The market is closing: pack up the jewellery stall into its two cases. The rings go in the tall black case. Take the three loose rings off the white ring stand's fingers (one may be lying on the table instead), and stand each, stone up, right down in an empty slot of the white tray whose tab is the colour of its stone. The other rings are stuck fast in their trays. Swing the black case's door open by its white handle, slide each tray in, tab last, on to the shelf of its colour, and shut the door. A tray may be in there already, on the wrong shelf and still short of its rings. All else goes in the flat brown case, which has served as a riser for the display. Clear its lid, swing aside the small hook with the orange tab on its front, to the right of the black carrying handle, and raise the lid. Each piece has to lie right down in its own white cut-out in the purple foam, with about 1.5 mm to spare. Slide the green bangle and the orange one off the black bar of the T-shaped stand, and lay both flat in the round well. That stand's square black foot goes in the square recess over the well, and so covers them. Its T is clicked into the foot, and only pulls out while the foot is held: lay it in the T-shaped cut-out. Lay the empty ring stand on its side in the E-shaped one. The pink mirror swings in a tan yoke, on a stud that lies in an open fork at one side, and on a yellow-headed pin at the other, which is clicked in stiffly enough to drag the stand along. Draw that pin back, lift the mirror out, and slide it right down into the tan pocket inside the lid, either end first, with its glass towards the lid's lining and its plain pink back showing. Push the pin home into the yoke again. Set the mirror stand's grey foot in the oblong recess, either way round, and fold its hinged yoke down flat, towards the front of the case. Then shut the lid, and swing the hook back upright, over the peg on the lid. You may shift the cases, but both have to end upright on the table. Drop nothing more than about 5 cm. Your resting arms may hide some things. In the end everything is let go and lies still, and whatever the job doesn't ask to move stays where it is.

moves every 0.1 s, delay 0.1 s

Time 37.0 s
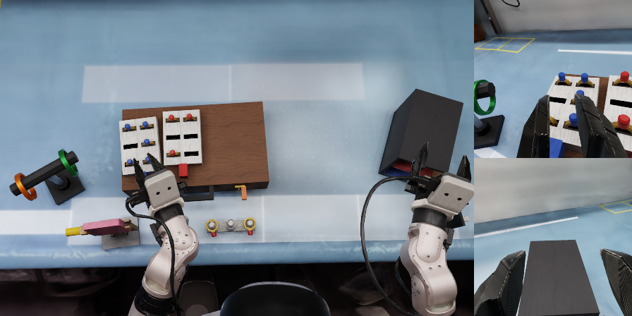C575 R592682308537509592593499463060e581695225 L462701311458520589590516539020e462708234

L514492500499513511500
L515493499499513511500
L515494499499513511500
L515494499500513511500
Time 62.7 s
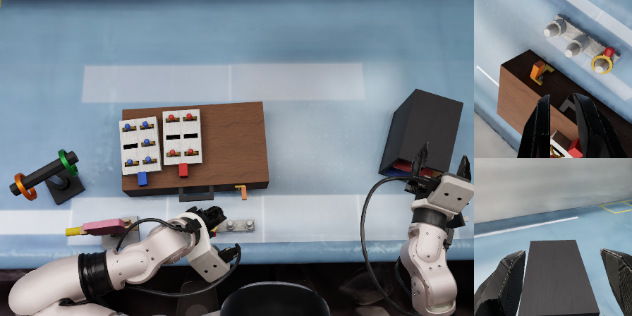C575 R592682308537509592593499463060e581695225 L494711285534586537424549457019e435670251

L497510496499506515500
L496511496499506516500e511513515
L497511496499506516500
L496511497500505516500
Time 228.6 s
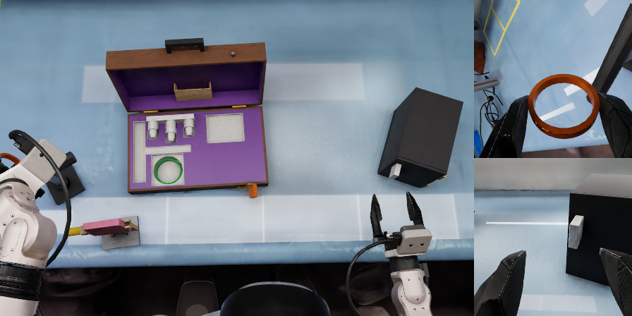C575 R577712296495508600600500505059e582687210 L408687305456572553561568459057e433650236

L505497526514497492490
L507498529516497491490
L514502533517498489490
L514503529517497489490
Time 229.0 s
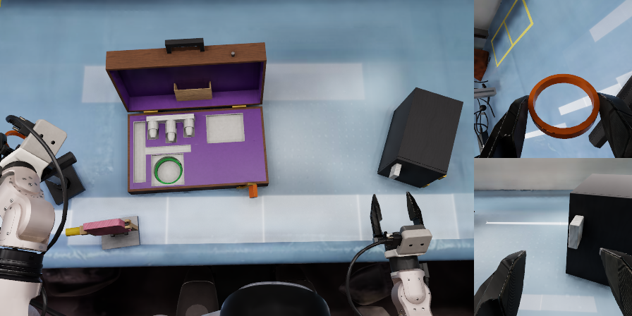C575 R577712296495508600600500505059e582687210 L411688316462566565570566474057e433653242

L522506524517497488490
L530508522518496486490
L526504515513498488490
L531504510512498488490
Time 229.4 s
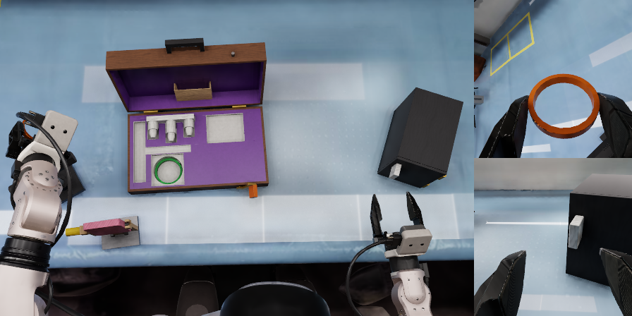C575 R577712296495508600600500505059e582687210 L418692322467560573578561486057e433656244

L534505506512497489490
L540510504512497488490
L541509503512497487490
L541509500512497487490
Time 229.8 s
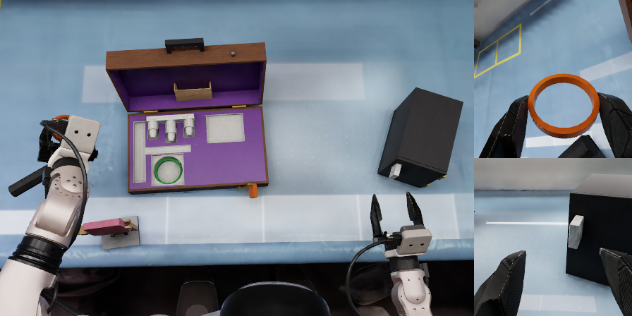C575 R577712296495508600600500505059e582687210 L428697324471555578585552496057e432658245

L542509498511496487490
L531504499509497491490
L529506498508497491490
L530510496509496490490
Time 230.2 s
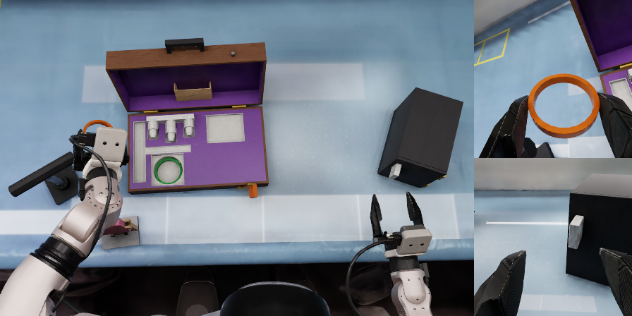C575 R577712296495508600600500505059e582687210 L441701323474550583591541504057e432663246

L538515494509496487490
L527508495507496491490
L524508495508496492490e505526503
L526513494509494491490e508533502
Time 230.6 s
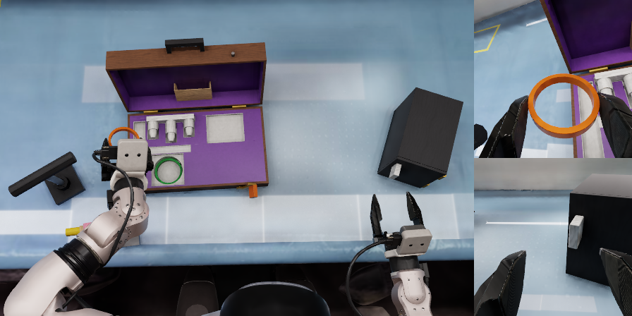C575 R577712296495508600600500505059e582687210 L451707321475546585595530511057e434670248

L530514494510495489490
L526510496512494489490
L522515493510494490490
L516512494507495493490
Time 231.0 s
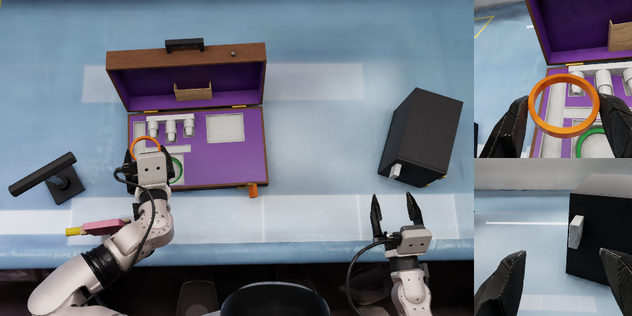C575 R577712296495508600600500505059e582687210 L462715318476541588597514520057e438682248

L509509495506495495490
L508510495505496496490
L510513494504497495490
L507508496503498496490
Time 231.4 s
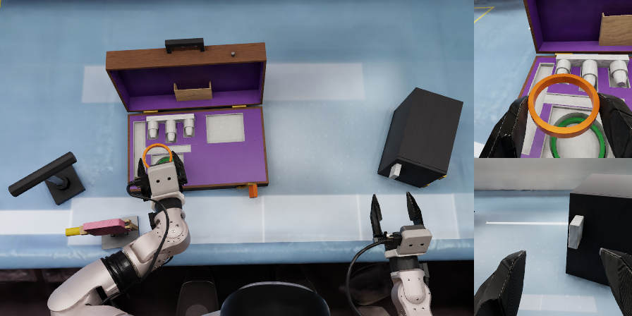C575 R577712296495508600600500505059e582687210 L465719317473538588596508526057e441689248

L505506496503498497490
L505505496502498497490
L505506496502499497490
L505506496502499497490
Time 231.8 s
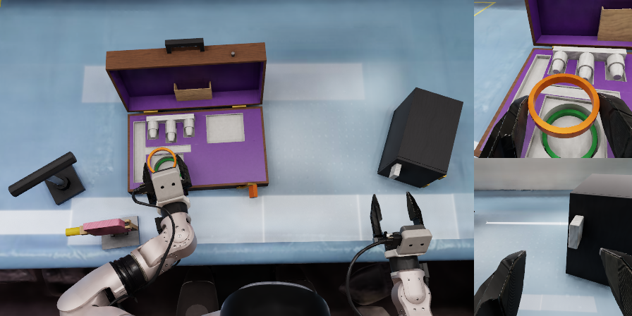C575 R577712296495508600600500505059e582687210 L466722315472537589596503529057e443693247

L506506496502499497490
L506506496502499497490
L504504497
L503501498
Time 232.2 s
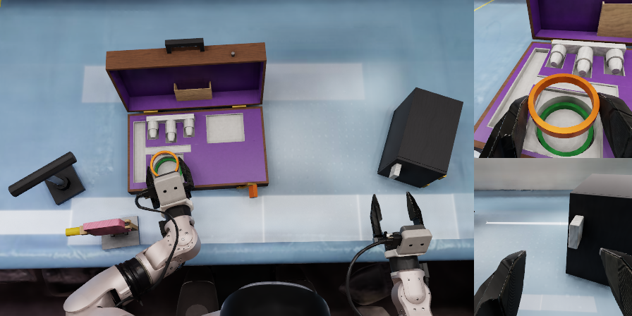C575 R577712296495508600600500505059e582687210 L467724314471536589595501531057e445695246

L503499498
L504499498
L504499498
L504499498
L503500499
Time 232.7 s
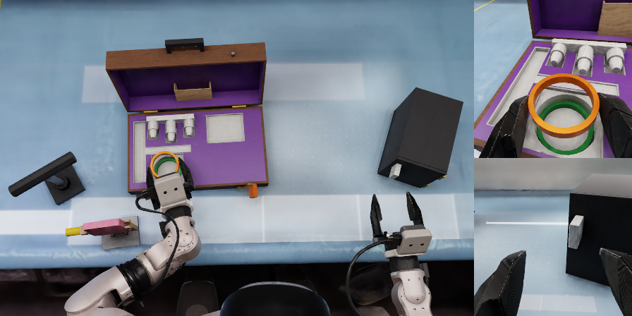C575 R577712296495508600600500505059e582687210 L467724314471535589595501531057e445695246

hold
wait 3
L500503499
L500506498
L499507498499500501490
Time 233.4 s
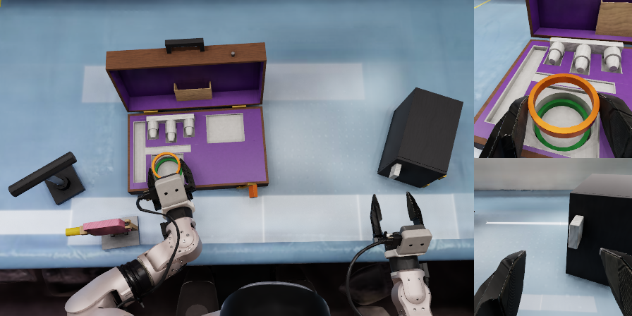C575 R577712296495508600600500505059e582687210 L468725314471536589595500531057e445695245

L499507500
L499507500
L499506501500500501514
L499503500500500500513
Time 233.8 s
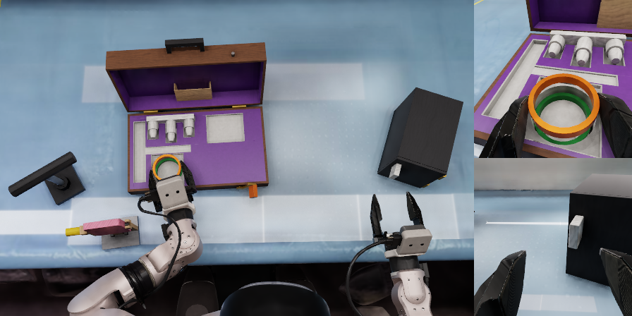C575 R577712296495508600600500505059e582687210 L468727313471536589595500531058e446696245

L499501500500500500511
hold
hold
hold
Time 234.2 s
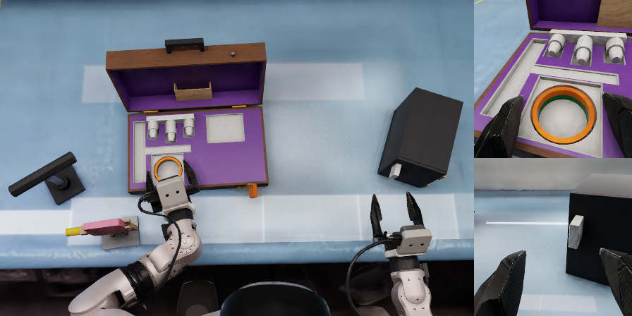C575 R577712296495508600600500505059e582687210 L468727314471536589595500531069e446696245

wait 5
L502488492
L505475485
L512480473499503500500
L517493466499506499500
L517501467500507499500
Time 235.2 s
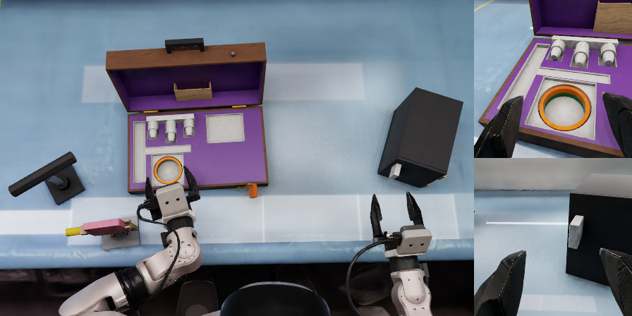C575 R577712296495508600600500505059e582687210 L470723307473537589596501529069e443694243

L511501469502509498500e493499473
L506502468502511497500e490493468
L499496465502510497492
L497487467504508497492
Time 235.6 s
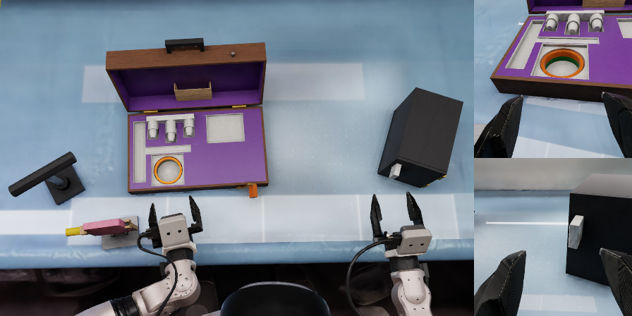C575 R577712296495508600600500505059e582687210 L471725292482540590598501519066e439691232

L496486465503507496495
L493489463503507496495
L490491463502506496495
L490493469502505496500
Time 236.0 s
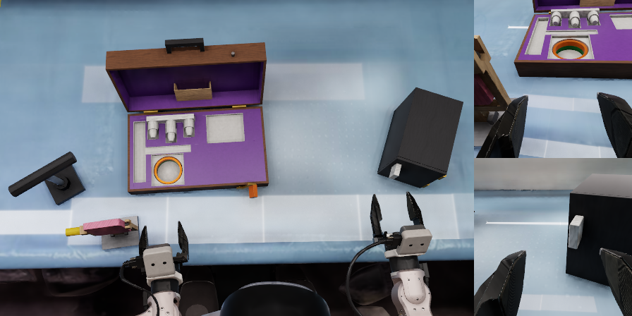C575 R577712296495508600600500505059e582687210 L467722281489538592599499513059e435683225

L483500476502504497500
L475507481502503498500
L468513488501501500495
L469515495500500500495
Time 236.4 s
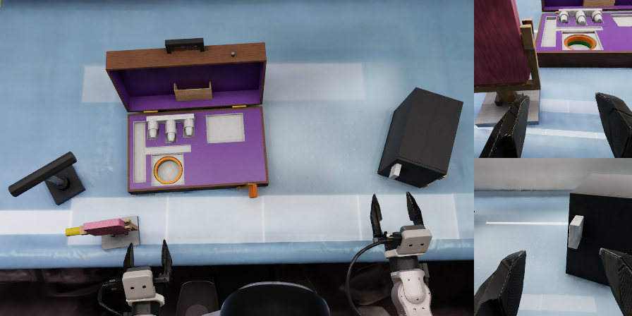C575 R577712296495508600600500505059e582687210 L460722274494535593600496508056e433676222

L472516498499498501500
L480512497
L483510497498498501500
L486509498498498501500
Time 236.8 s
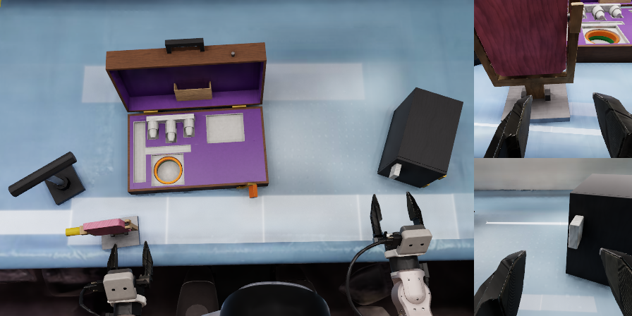C575 R577712296495508600600500505059e582687210 L452725274493534594600497509053e432676222

L485509499498497502500
L487508498498497502500
L490508497498497501500
L490507497498498501500
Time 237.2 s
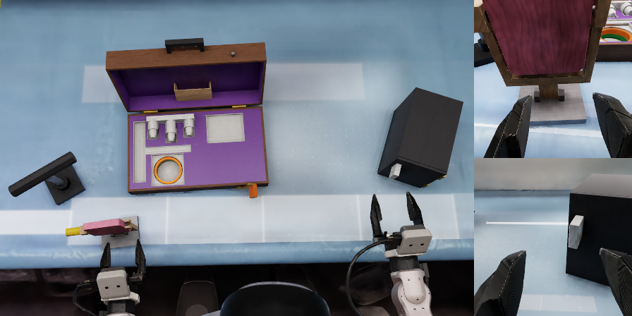C575 R577712296495508600600500505059e582687210 L448727275490534594599499511053e433676223

L491507497
L490507497498498502500
L492506497
L495505497
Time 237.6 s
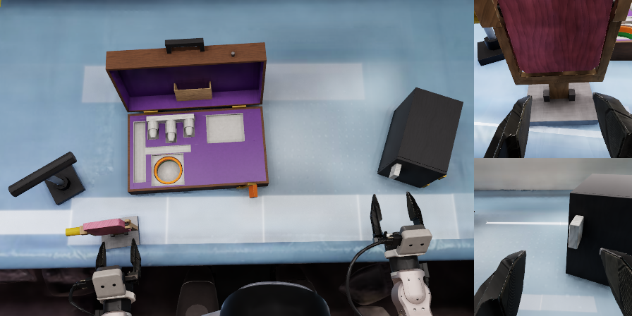C575 R577712296495508600600500505059e582687210 L445728275488534593599500513053e433677223

L497504497
L498504496
L499504496
L499504496
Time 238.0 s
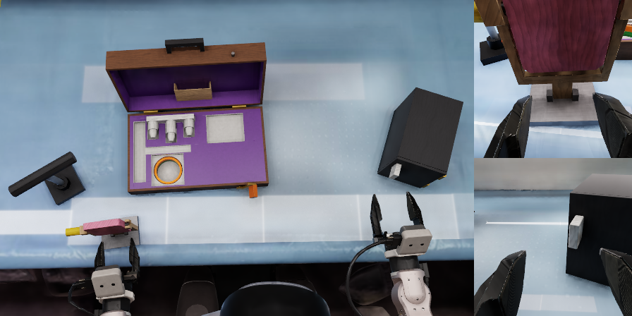C575 R577712296495508600600500505059e582687210 L445728276487534593599500513053e433677223

L499503497
L499502498
L499502498
L500501499
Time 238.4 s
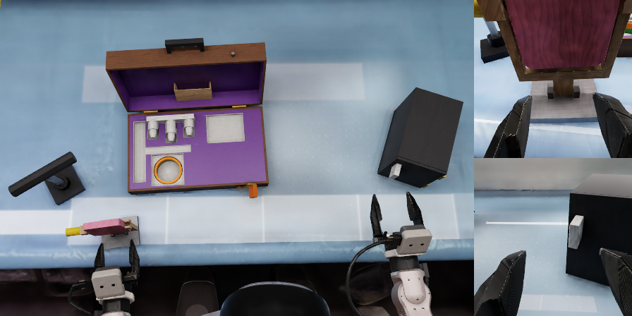C575 R577712296495508600600500505059e582687210 L445729275487535593599501513053e433677223

hold
hold
hold
L500503506
L501505510500501499500
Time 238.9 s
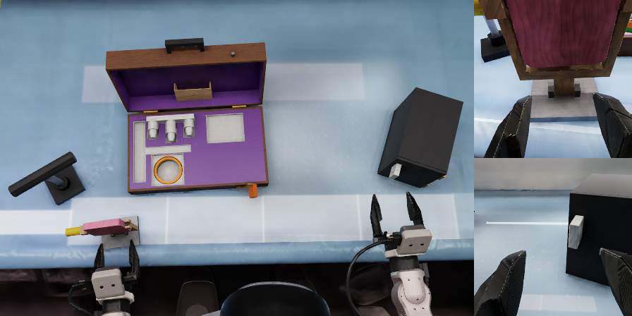C575 R577712296495508600600500505059e582687210 L444729275487535593599501514053e433677223

L500505510
L498505508
L498504508
L498504509
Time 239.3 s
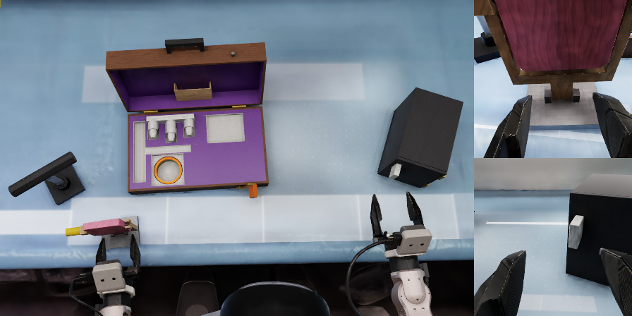C575 R577712296495508600600500505059e582687210 L445731278488535593599500513053e433678224

L499503508
L499503508
L499503508
L498503509
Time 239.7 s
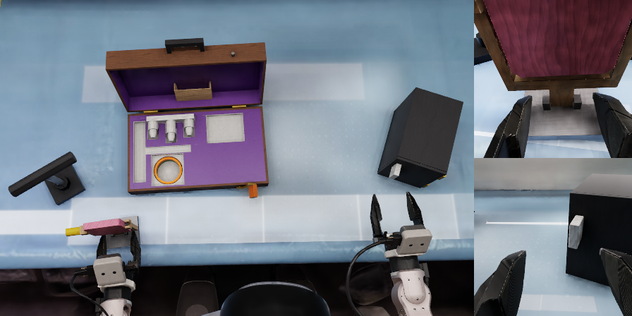C575 R577712296495508600600500505059e582687210 L445732281488535593599499513053e433679225

L498502506500500501460
L498501503500500501460
L499500501500500501461
L500500502500500500467
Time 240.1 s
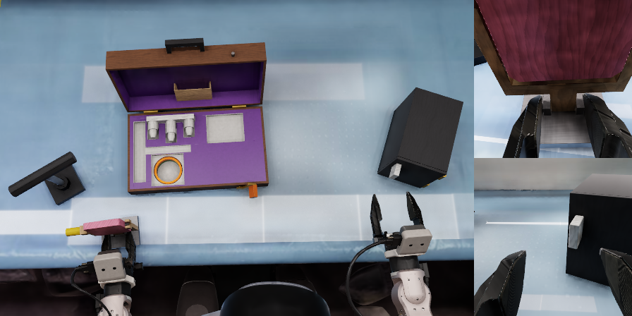C575 R577712296495508600600500505059e582687210 L444732282488536593599500513034e433680225

L500500502500500500467
L500500502500500500467
hold
hold
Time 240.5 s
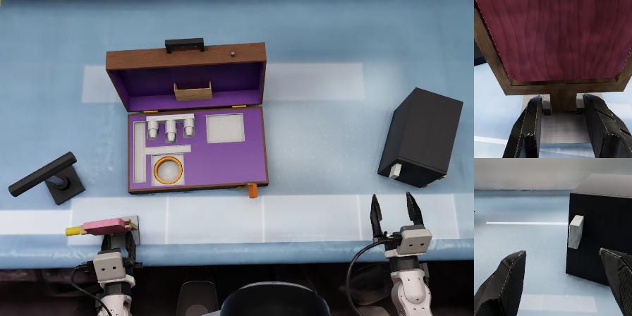C575 R577712296495508600600500505059e582687210 L444732282488536593599500513034e433679226

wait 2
L500489500
L500478500
L509475500501508500490
L519475503504514498490
L527481503505520498490
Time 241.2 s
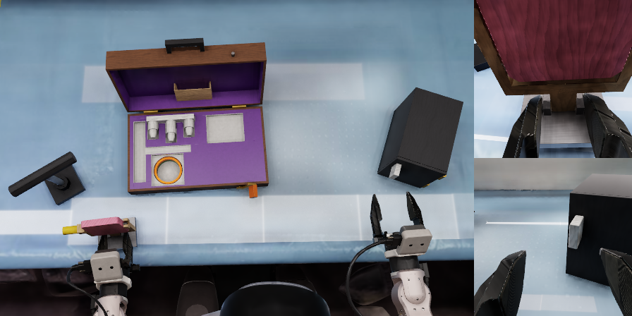C575 R577712296495508600600500505059e582687210 L444729281491539591600503509034e432674227

L528485502504522498490
L528487502504523498490
L527487502504523498490
L527488502504523499490
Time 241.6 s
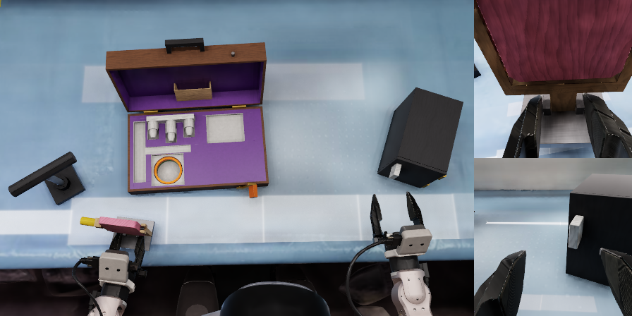C575 R577712296495508600600500505059e582687210 L454727281515539591599501484034e431671228

L527488502504523499490
L527489501503523499490
L527490500503523499490
L525491501503521498490
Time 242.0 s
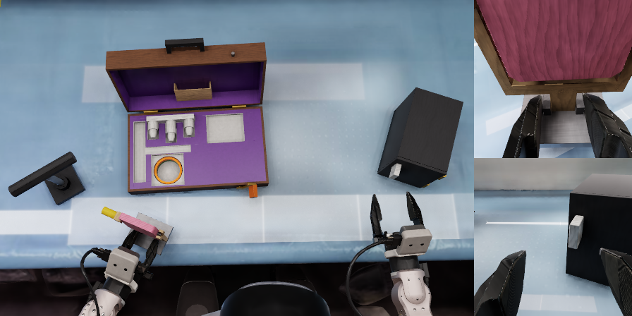C575 R577712296495508600600500505059e582687210 L464725280541539582589501455034e431669230

L522492501503518498490
L521493501503518499490
L521493501503518499490
L523493502503520499490
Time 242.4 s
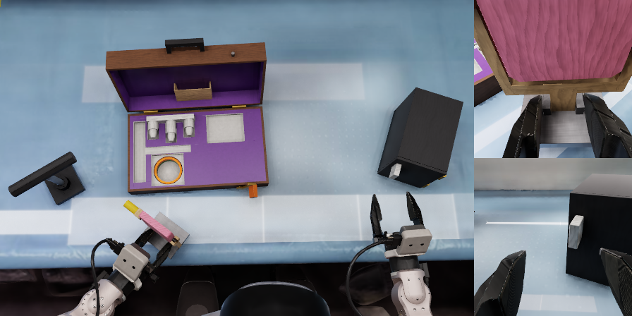C575 R577712296495508600600500505059e582687210 L470725280557539572578500438034e431669232

L525493502503521498490
L527494502503522498490
L526494502503522498490
L526495502504522498490
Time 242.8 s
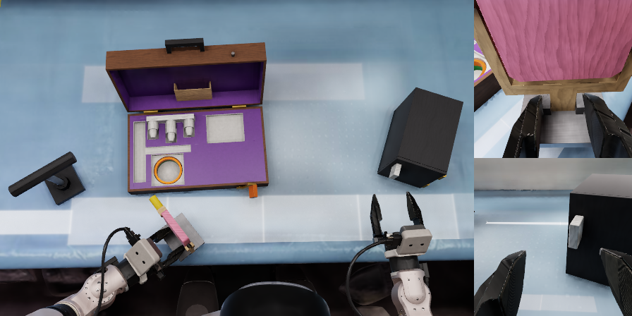C575 R577712296495508600600500505059e582687210 L479726278574540554560499420034e431671234

L526495502504522497490
L526496502504522498490
L525496502503522498490
L525497502503522498490
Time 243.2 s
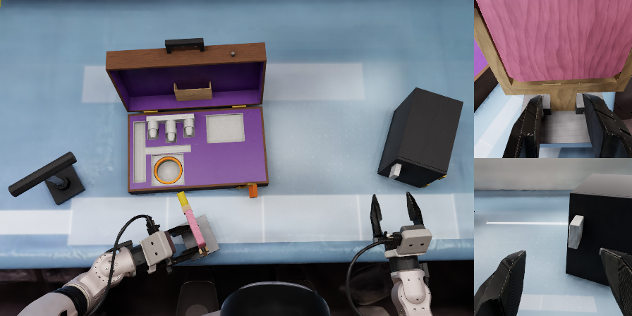C575 R577712296495508600600500505059e582687210 L488727278586539533537498407034e432675238

L525498502503521498490
L517496503504514498490
L514497502504512498490
L513496503504511498490
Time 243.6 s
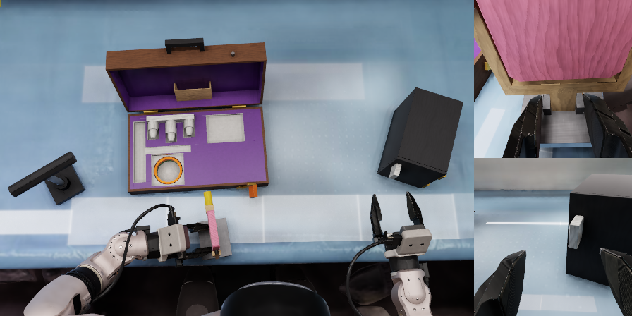C575 R577712296495508600600500505059e582687210 L495729277591539513515497401034e435680243

L515495504504512497490
L512494505504510498490
L508494505504506498490
L508493505504505497490
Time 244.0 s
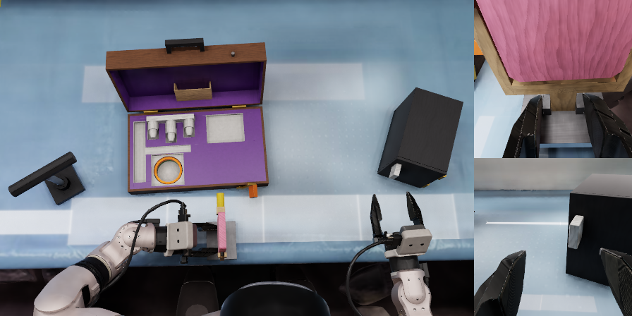C575 R577712296495508600600500505059e582687210 L498730276592539502503497400034e437683246

L509493505504506497490
L511493505504507497490
L511494506505507497490e507509506
L508494505504505497490e505507503
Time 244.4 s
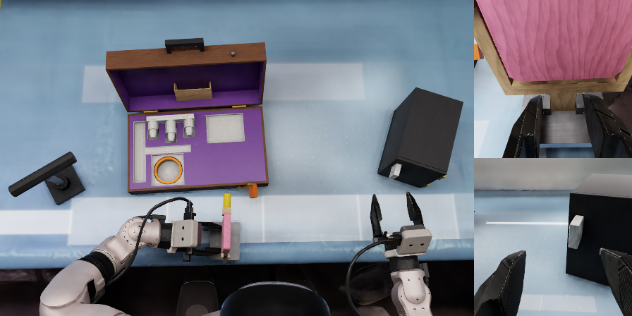C575 R577712296495508600600500505059e582687210 L500731275592539495496496400034e438684248

L506491508505502496490
L502491508505500497490
L503491507504500497490
L503491507504500497490
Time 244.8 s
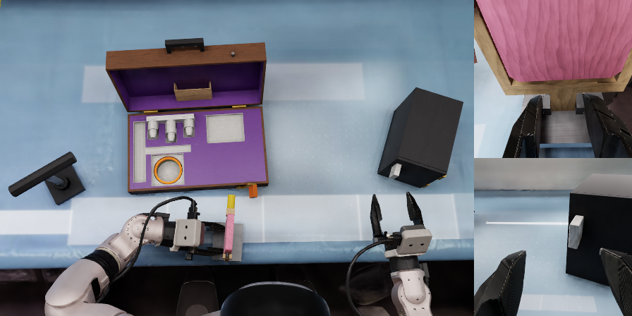C575 R577712296495508600600500505059e582687210 L501732275592539492493496400034e439686248

L503491507504500497490
L503491506504500497490
L503492505503500497490
L502495503
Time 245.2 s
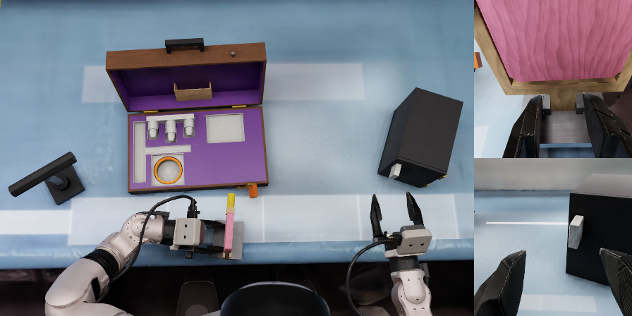C575 R577712296495508600600500505059e582687210 L501731276592538493493499400034e440686249

L502497502
L501498501
hold
hold
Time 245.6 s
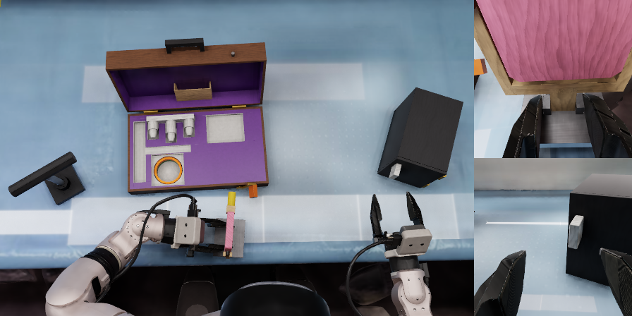C575 R577712296495508600600500505059e582687210 L502730277593537493493500400034e440686249

hold
L499503500
L498506500
L497509501
L497510500
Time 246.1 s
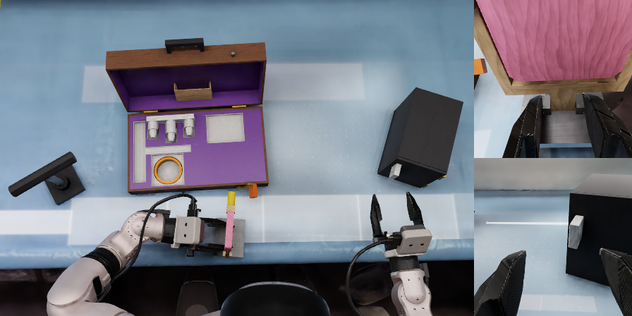C575 R577712296495508600600500505059e582687210 L502730277593536493493500400034e440687249

L498511499
L498509498
L499507498499500501519
L498504498499500501519
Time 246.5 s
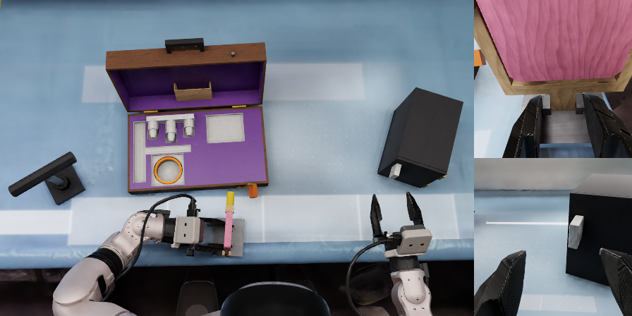C575 R577712296495508600600500505059e582687210 L502732278593535494493500400034e441689249

L498504498499500502517
L497507497498500503500
L497507497498500503500
L497507497498500503500
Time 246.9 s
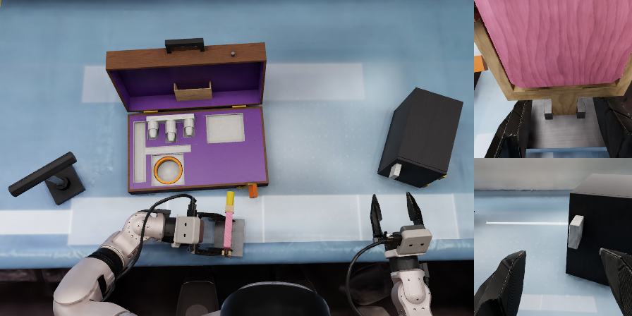C575 R577712296495508600600500505059e582687210 L502731278594534494493502400052e442689249

L497506497
L498505498
L499503498
L499502499
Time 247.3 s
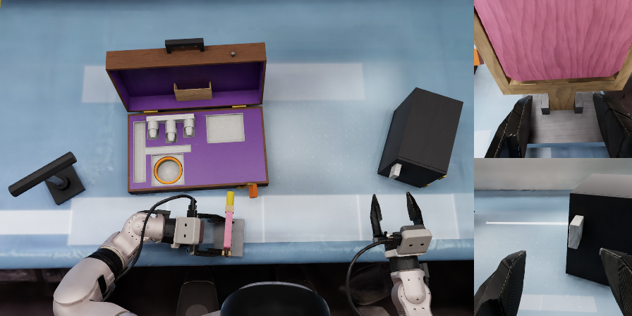C575 R577712296495508600600500505059e582687210 L502733277593536493493500400052e441688249

L499502499
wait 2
L488493500
L477485501
L465474502499499497500
L463465504501499492500
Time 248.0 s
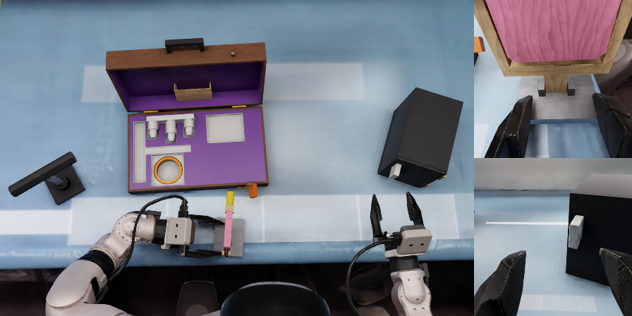C575 R577712296495508600600500505059e582687210 L495732277592539492493498400052e439686248

L466458504502499488515
L470454505502499486515
L489451505502499484525
L504451506502499484517
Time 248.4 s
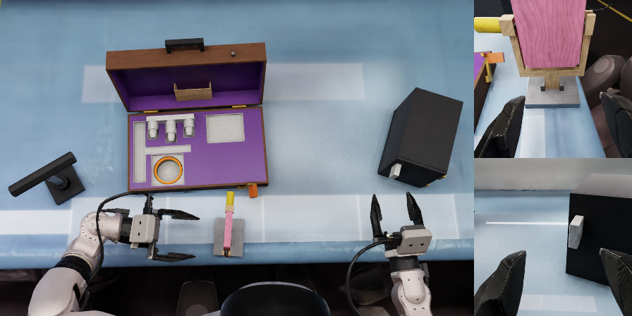C575 R577712296495508600600500505059e582687210 L484719276596528492493497400069e435680245

L523456505502500486511
L533461505501500488500
L525474505502500492500
L512485503502500496500
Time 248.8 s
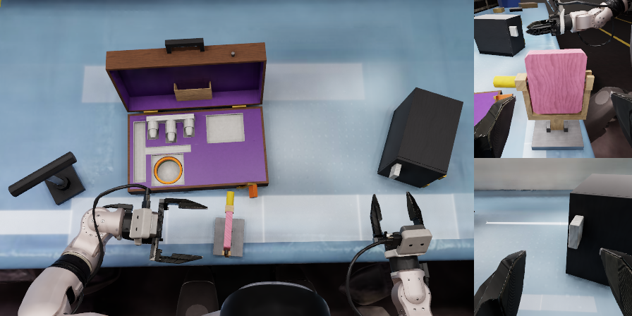C575 R577712296495508600600500505059e582687210 L491706277599513492492497400083e434677244

L502494502
L501495502
L501495502
L501495502
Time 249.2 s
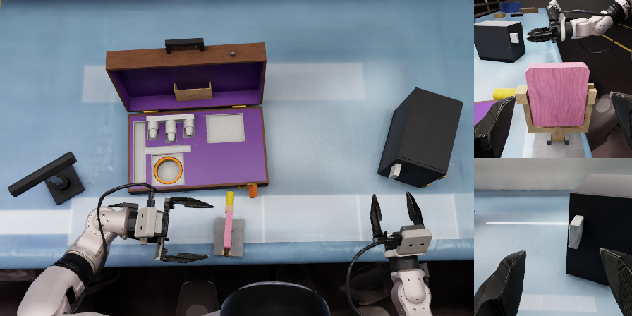C575 R577712296495508600600500505059e582687210 L492705277599512492493497400083e434676244

L500496502
L500497502
L500498501
hold
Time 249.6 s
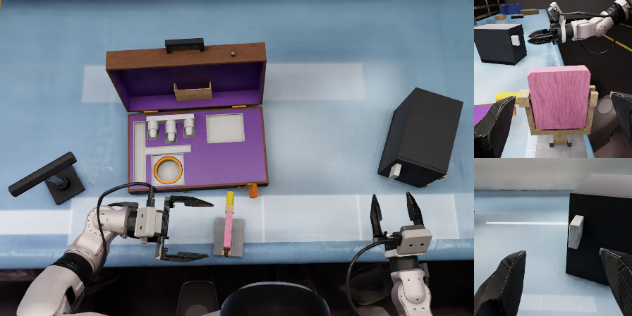C575 R577712296495508600600500505059e582687210 L492704278599511492493499400083e434676245

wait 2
L507500501500500499500
L512500501500499498500
L512501500
L511502498
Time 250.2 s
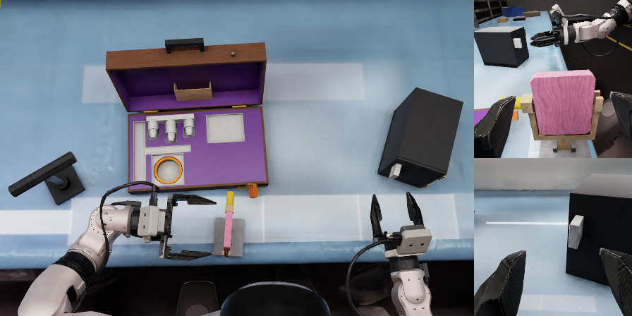C575 R577712296495508600600500505059e582687210 L494703278599510494494500400083e434677245

L511503498
L511503498
L509503498
L509502498
